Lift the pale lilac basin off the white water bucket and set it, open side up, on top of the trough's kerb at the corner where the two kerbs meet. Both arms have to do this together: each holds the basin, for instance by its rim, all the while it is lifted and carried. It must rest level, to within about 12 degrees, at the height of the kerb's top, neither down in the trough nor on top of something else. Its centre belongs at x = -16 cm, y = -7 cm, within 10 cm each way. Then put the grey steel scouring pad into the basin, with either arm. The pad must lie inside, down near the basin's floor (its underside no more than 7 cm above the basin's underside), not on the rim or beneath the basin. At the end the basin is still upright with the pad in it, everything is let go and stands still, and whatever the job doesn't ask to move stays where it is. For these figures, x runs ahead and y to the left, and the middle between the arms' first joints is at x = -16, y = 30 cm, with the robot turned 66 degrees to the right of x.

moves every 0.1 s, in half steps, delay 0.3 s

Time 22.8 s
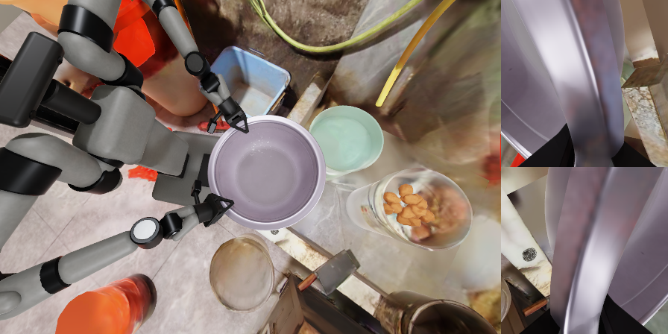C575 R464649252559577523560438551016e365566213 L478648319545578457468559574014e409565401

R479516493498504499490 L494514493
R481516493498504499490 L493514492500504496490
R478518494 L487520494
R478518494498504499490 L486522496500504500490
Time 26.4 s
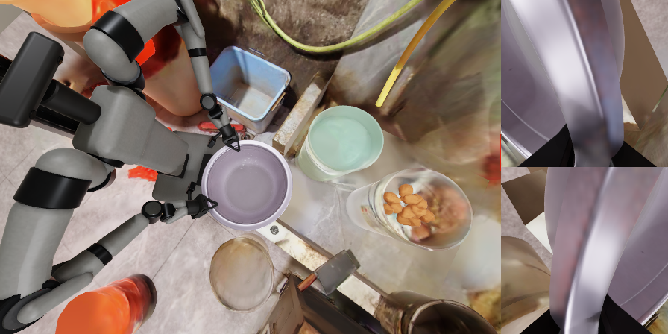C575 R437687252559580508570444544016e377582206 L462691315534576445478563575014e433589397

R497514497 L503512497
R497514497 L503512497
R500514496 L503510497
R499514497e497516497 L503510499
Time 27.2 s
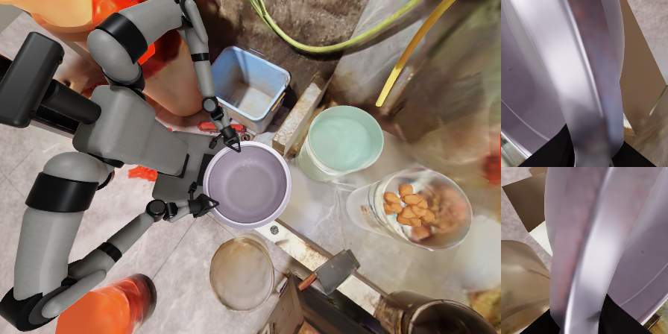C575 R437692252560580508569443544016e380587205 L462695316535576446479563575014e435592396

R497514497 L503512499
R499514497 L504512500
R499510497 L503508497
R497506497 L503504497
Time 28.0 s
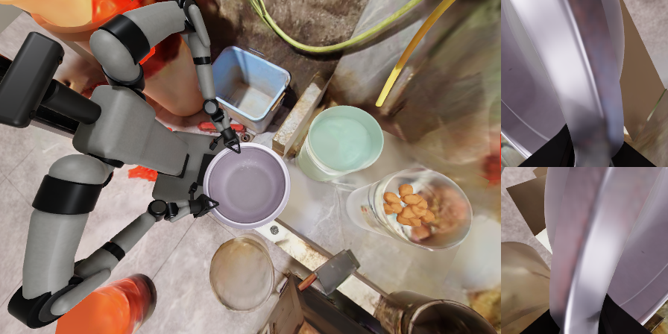C575 R436694252559580507570444544016e381590205 L461698316534576445479563575014e436595395

hold
hold
R498502499499500502534 L501500498499502502535
R498500499499500502534 L500500500499502502535
R497502497499500502527 L495500498499502502528
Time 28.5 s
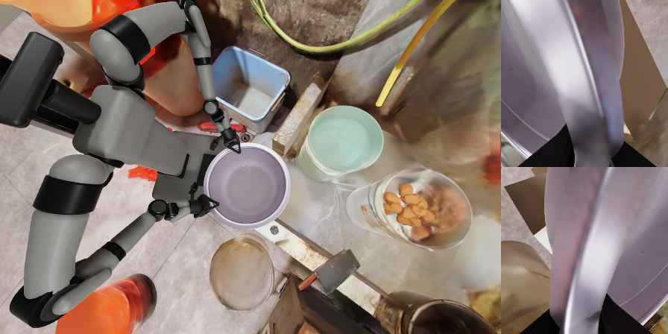C575 R437694252560580507570444544016e381590204 L461698315535576445479563574014e436595395

R497504497499502502507 L481504493499502506508
R496502498 L487502494
L489500495
R497502497 L495500498
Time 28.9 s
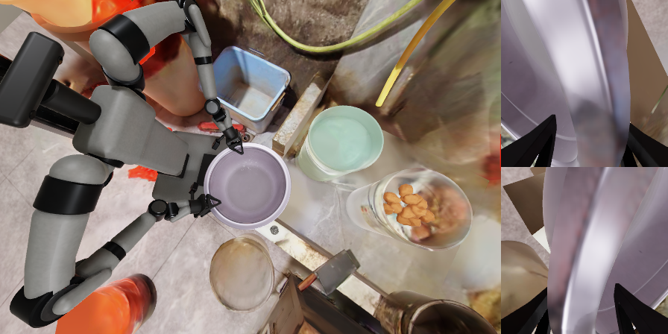C575 R437694252560579507569443545048e381590204 L464698316537576446480563575047e436595395

R493492497500500500515 L494492504500500500515
R489480495500500500515 L489482510500500500515
R486472496500500500508 L490478517500500500508
R494468495 L497478521
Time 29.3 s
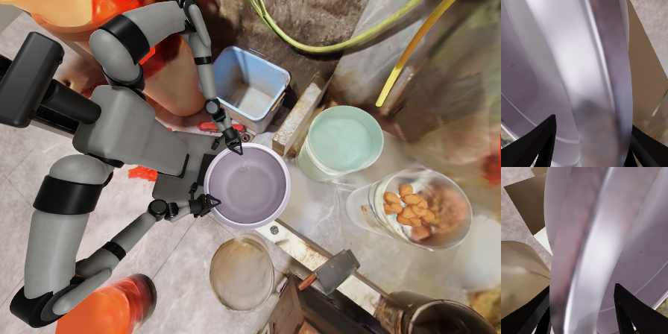C575 R436694252560580507570444544051e380590205 L463698315535575445480564575050e436594395

R489470495 L496476518
R487470494 L491476516
R489470495 L492476518
R495482496 L497484512
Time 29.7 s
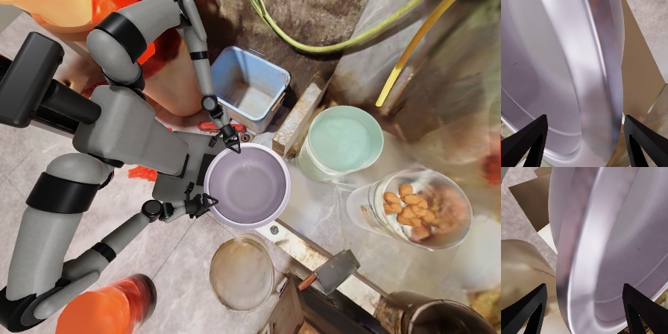C575 R433690252560580507570444544062e377585205 L461694318535576445479563575061e433590397

R500480496 L500486509
R500474496 L498482505e478490514
R501466494 L496478509e473486516
R501466494 L498482514
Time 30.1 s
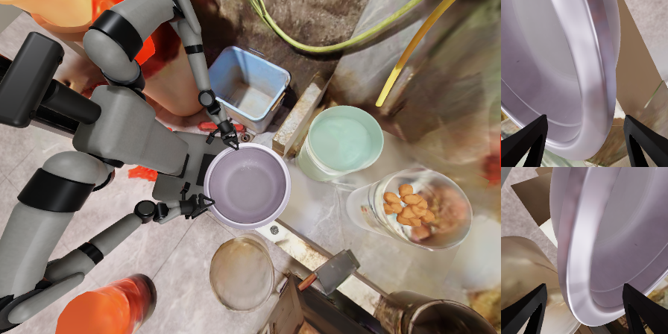C575 R431686251560580507570444544062e372580207 L459691320535576445479563575061e430587399

R499466493 L496484514
R501468494 L498480510
R502468492 L498480510
R505472494 L498486510
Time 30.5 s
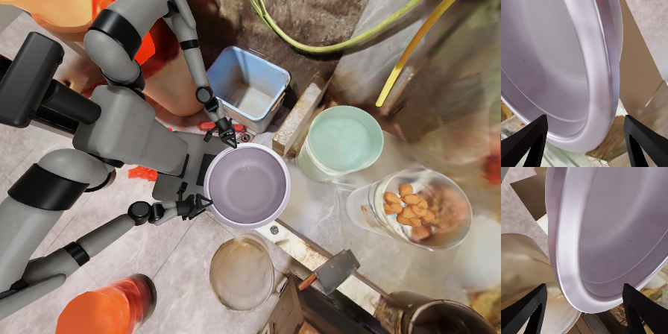C575 R431680251560580508570444544062e366574210 L458686321535575444480564574061e426584401

R505476494 L502490505
R506480496 L501494503
R508480497 L499494502
R510482498 L498494504
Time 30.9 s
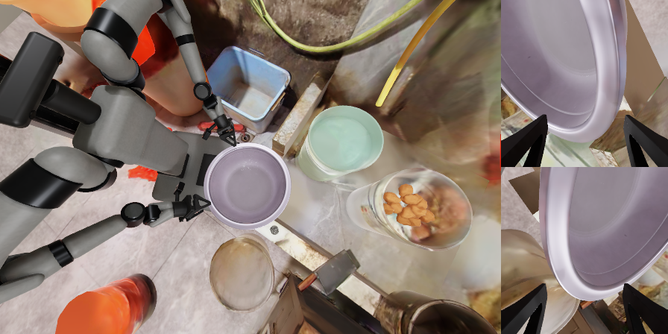C575 R431675250559580507570444544062e359569214 L458683322535575444480564574061e423581402

R511482496 L500494504
R508484497 L500496504
R506486496 L501496503
R506486496 L499496502
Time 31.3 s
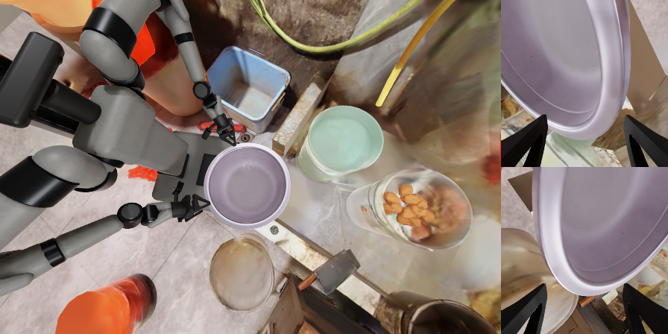C575 R431672250559580507570444544062e356567216 L458681322535575444480564574061e422580402

R508486497 L499496502
R508486497 L500498504
R508488497 L500498504
R505488498 L498496504
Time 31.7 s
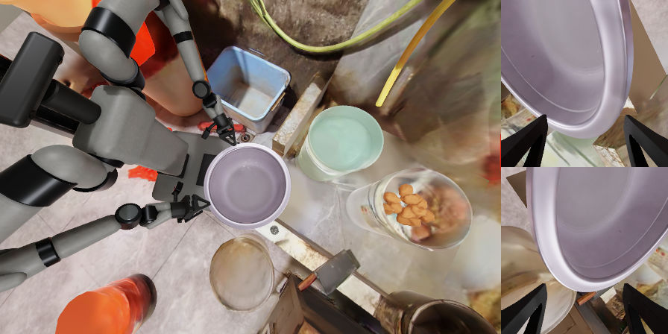C575 R432670249559580507570444544062e354566217 L458680322535575444480564574061e421579402

R505486498 L498496504
R505486498 L498498504
R506488496 L500498504
R507488499 L499496502
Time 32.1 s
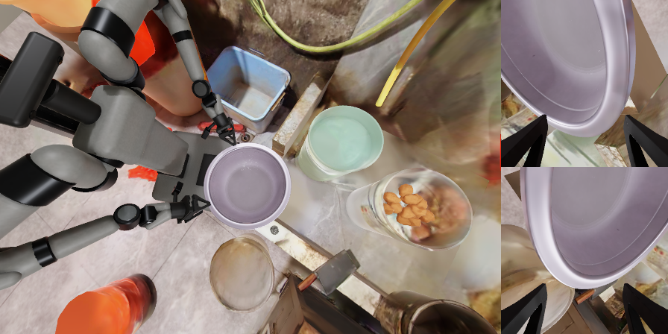C575 R433668249559580507570444545062e353565219 L459679322535575444481564574061e421578402

R505490498
R504492500
R503494499 L498502504
R503496499 L500502504
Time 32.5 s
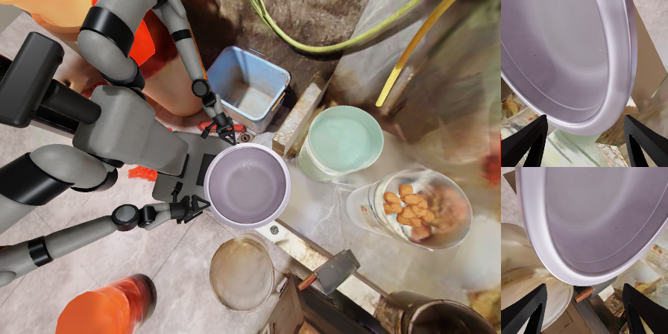C575 R433666249559580507570444545062e351564220 L459679322535575444481564574061e420578402

R503496499
R503496499
R503496499
hold
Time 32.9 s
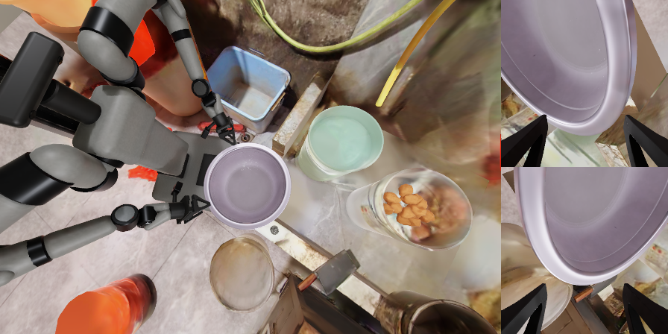C575 R434666249560580507570444544062e351564220 L459679322535575444481564574061e420578402

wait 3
R501506494499500502500e503502497
R500520476497504507500e514504489
R501536450492506512500e527510479
R503556422489510519500e541516468
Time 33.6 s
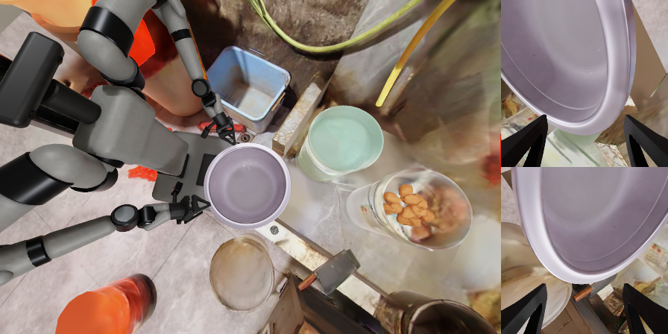C575 R434665248560580507570444544062e351564220 L459679322535575444481564574061e420578402

R510566401487514525500e554522463
R527568389485518524500e566530457
R539568381487524523500e573540456
R552566381490528522500e580548460
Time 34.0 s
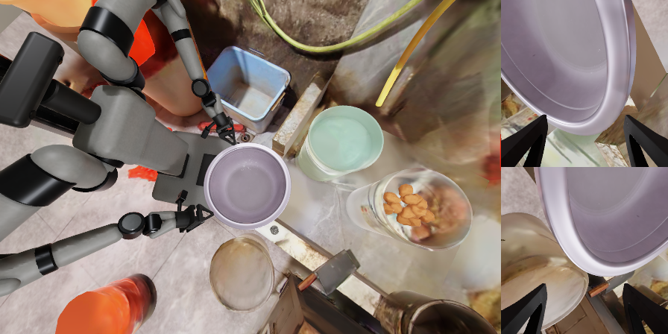C575 R436672236552585499577453543062e356566216 L459679322535575444481564574061e420578402

R570560387493534519500e585556464
R585554405501540518500e590562471
R607540424508546512500e592566476
R623528448515548507500e589572484
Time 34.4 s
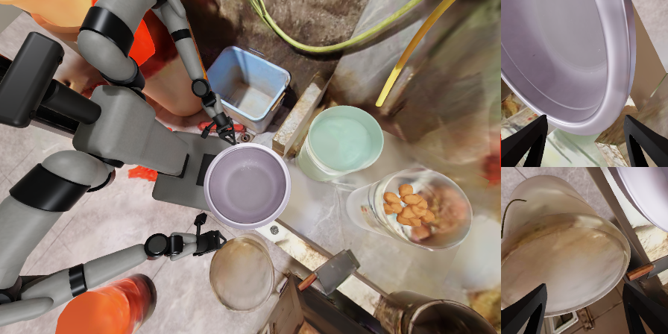C575 R446684210536592482591470530062e371573208 L459679322535575444481564574061e420578402

R600542478526550510500e583576492
R586550504537552510500e580580499
R582546527543552507500e572578507
R580536546548550506500e565574512
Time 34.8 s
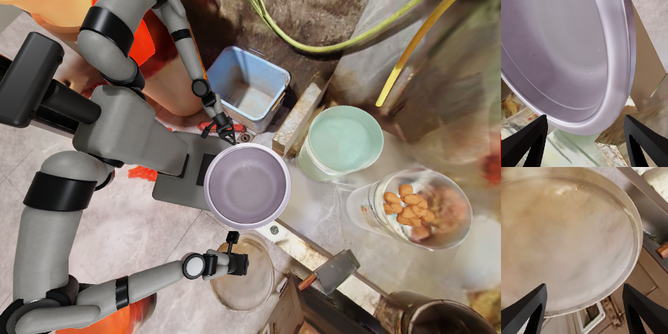C575 R468689194522595479597476495062e388586204 L459679322535575444481564574061e420578402

R567536559552546506500e556570517
R557532563554542507500e548564520
R542526561549534507500e539556520
R535520553541528506500e529546518
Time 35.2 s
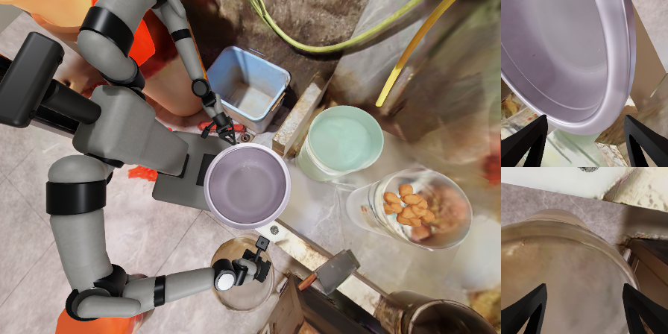C575 R486695198515599504588489454062e401599205 L459679322535575444481564574061e420578402

R524516544531520503500e522534514
R512514527521512503500e513522510
R501512512507506503500e505512504
R497510503
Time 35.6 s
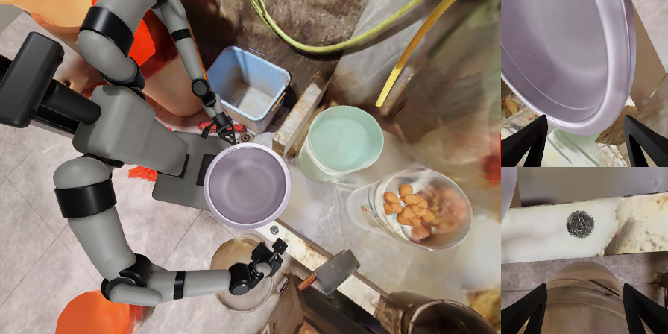C575 R495697207516594530577508436062e408609207 L459679322535575444481564574061e420578402

R497508503
R496508500
R496508498
R497508501
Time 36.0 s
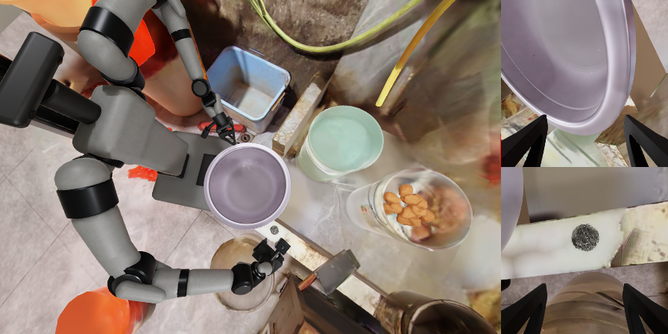C575 R496698210517591537573514433062e410611208 L459679322535575444481564574061e420578402

R498506499
R499504502
hold
hold
hold
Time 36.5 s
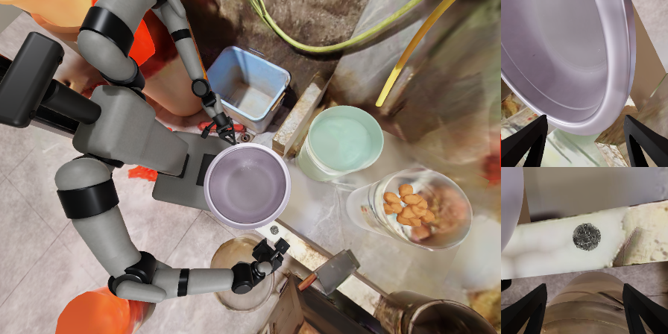C575 R496698211516591537573515433062e410611209 L459679322535575444481564574061e420578402

hold
R503512503
R505522509
R506530511
R505530509
R507526508
R508526510
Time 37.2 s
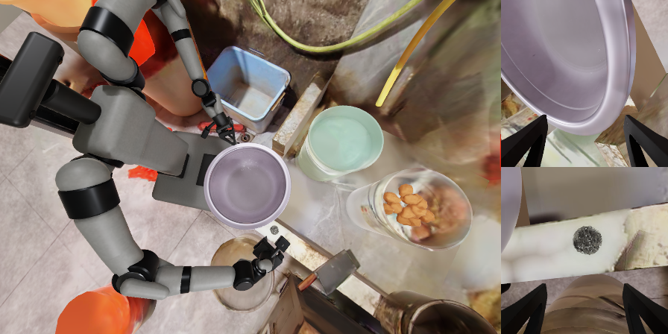C575 R497701212516591537573515433062e411613210 L459679322535575444481564574061e420578402

R508526510
R507526510501498498500
R507526510
R507526510
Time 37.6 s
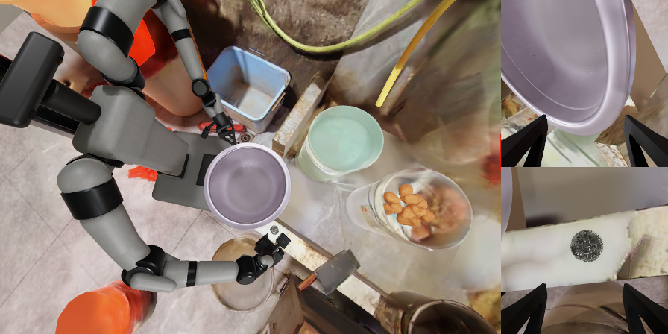C575 R498707214516591537572515433062e413617212 L459679322535575444481564574061e420578402

R508526512
R508526512
R506526511
R507524510
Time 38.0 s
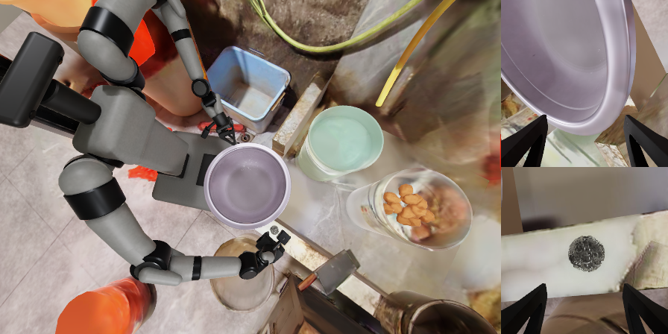C575 R499712216516591537573515433062e415621214 L459679322535575444481564574061e420578402

R506516507
R506514507
R505514504
R505516504
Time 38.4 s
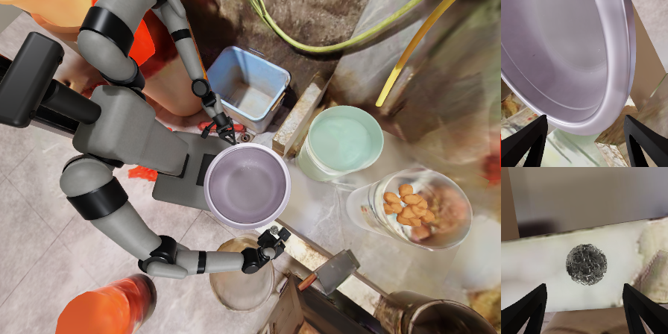C575 R500717218516591537573515433062e417624217 L459679322535575444481564574061e420578402

R504516506
R504514506
R504512506
R503510503
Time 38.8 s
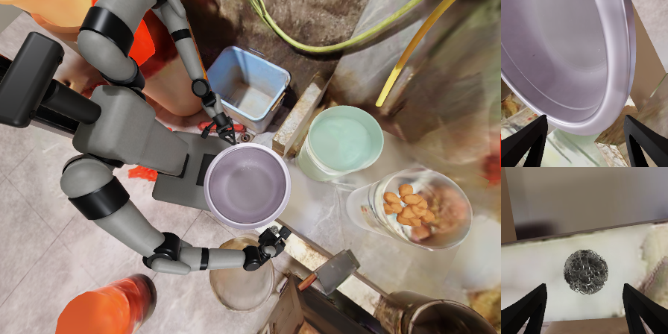C575 R500720219516591537573515433062e419626219 L459679322535575444481564574061e420578402

R503508503
R504508502
R504510502
R501510503
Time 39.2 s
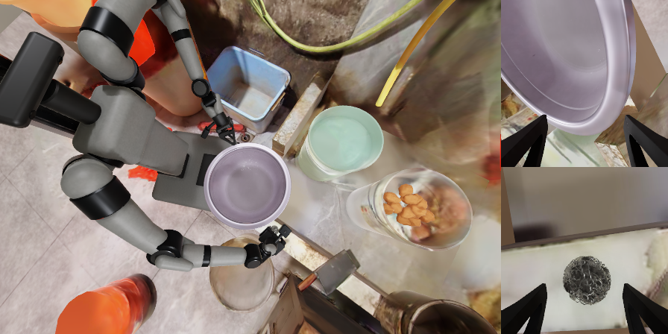C575 R501722220516591538573515433062e420627221 L459679322535575444481564574061e420578402

R502508505
R504508502
R502508501
R501508503
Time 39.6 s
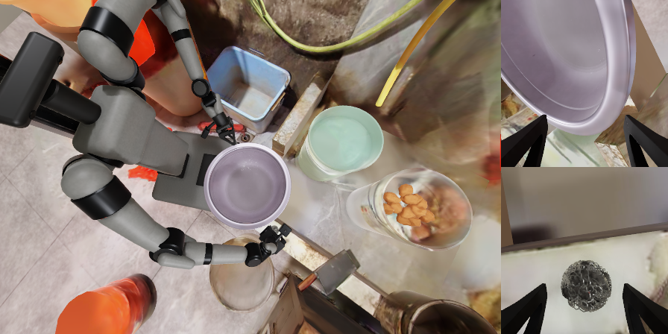C575 R501724221516591538573514433062e421628222 L459679322535575444481564574061e420578402

R501510503
R503510503
R503506503
R501502503503500499460
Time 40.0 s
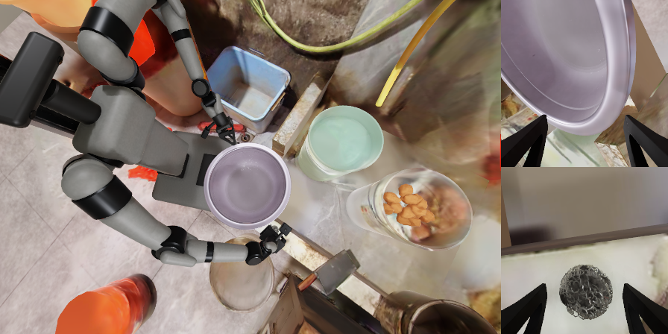C575 R502726221517591537573514433062e422629223 L459679322535575444481564574061e420578402

R500500500503500499460
R498500499500500500460
R496500498500500500473
R497500497500500500474
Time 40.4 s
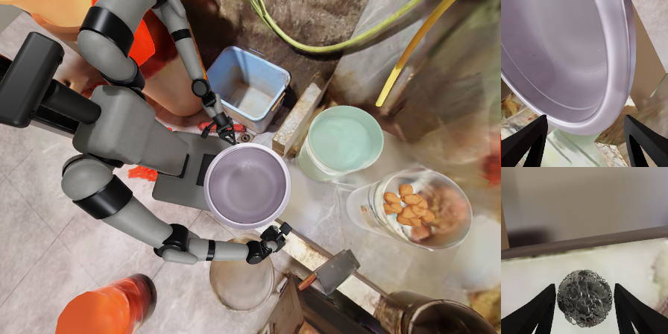C575 R502727222517591538573514433038e423630225 L459679322535575444481564574061e420578402

R497502497500500500474
R498502499500500500481
R500500500500498500481
R498500499500500500481
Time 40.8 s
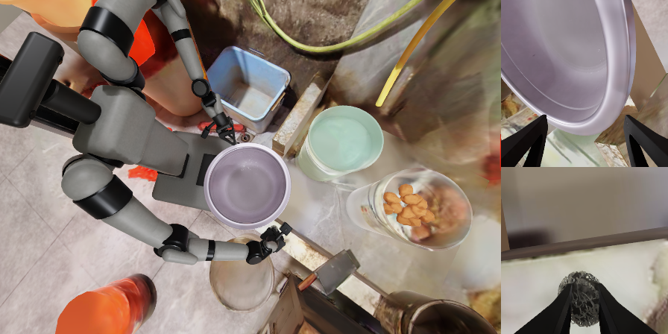C575 R503727222518591538573514433020e423630225 L459679322535575444481564574061e420578402

hold
hold
R496504498
R496502498
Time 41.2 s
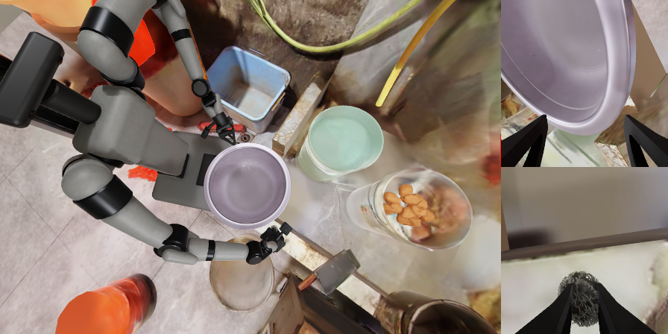C575 R503727222518591538573514433020e423630225 L459679322535575444481564574061e420578402

hold
R496502498
R498504499
hold
hold
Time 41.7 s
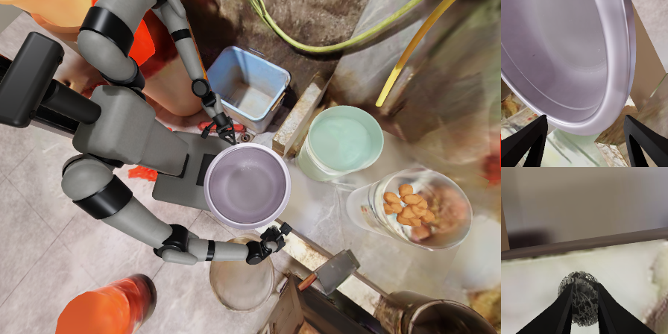C575 R503727222518591538573514433019e422630224 L459679322535575444481564574061e420578402

R499490497
R497478492
R493472486
R499466482498500499484
R503462484499500497484
R508458486499498497484
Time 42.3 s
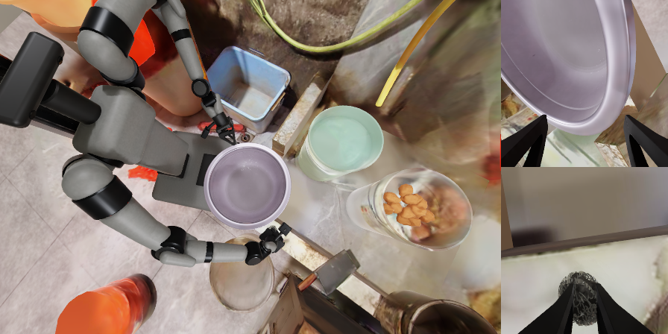C575 R501726222517591538573515433017e421629222 L459679322535575444481564574061e420578402

R509456484
R509462489
R508462493
R504462495
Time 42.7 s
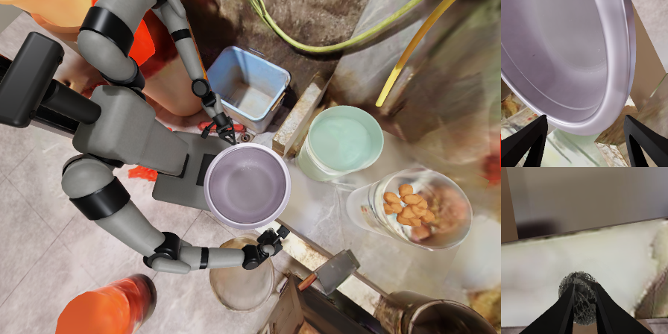C575 R499721219516591538572515433017e418626218 L459679322535575444481564574061e420578402

R505458494
R506456492
R505456494
R505456494
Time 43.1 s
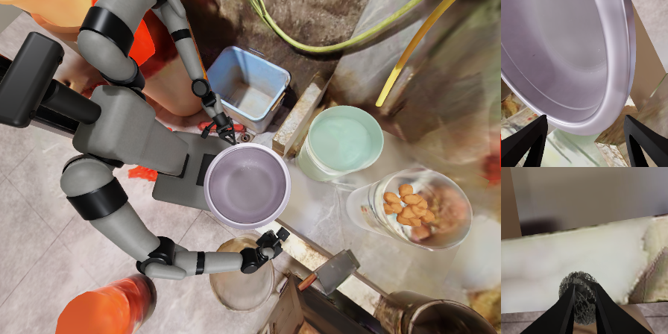C575 R498717218516591538572515433016e416623216 L459679322535575444481564574061e420578402

R505458494
R505462494
R505462498
R504460502
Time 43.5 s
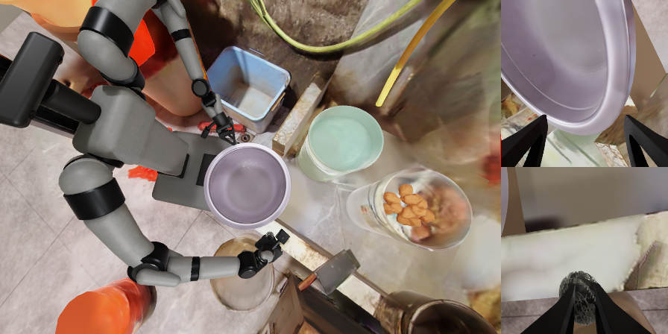C575 R497711216516591537572515433016e414619213 L459679322535575444481564574061e420578402

R505456504
R505454502
R506456501
R506456501
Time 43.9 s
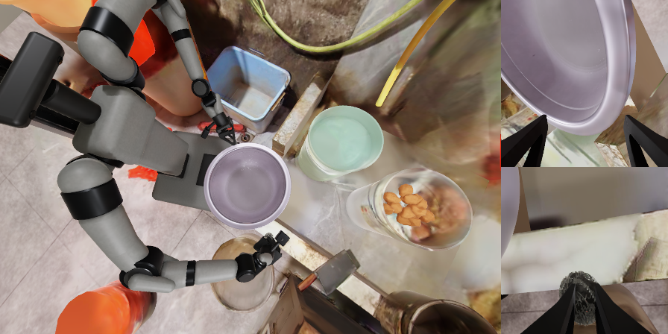C575 R497706216516591537572515433015e412616211 L459679322535575444481564574061e420578402

R504458502
R506462501
R504464506
R503462512
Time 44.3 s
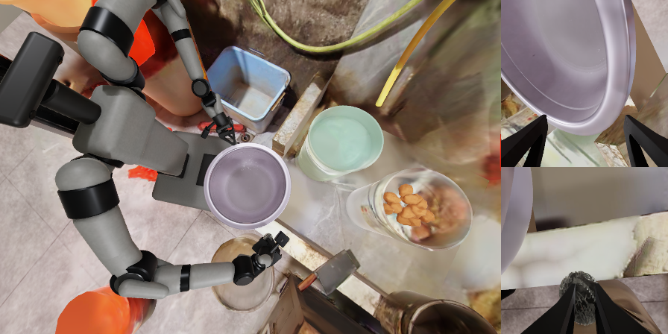C575 R496699216516591538572515433015e410612209 L459679322535575444481564574061e420578402

R504460515500500496490
R506460511
R504462511
R503462512497500497490
